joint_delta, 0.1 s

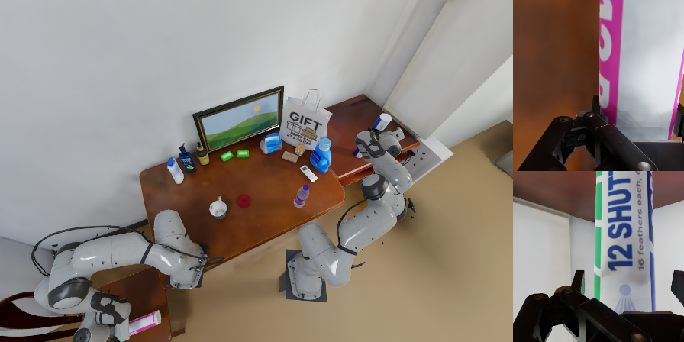R joints 121 -60 -137 -80 6 188 -48, 797 -755 229, 87 -21 -45, 23 97 0, 89. L joints 114 66 14 -109 -68 168 71, -367 643 -232, -2 0 -100, -91 -41 2, 67. Camera -197 -36 1244, 52 2 -85, 7 -100 2

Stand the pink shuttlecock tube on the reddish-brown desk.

R446599507361519512517499 L424315579334561443448488
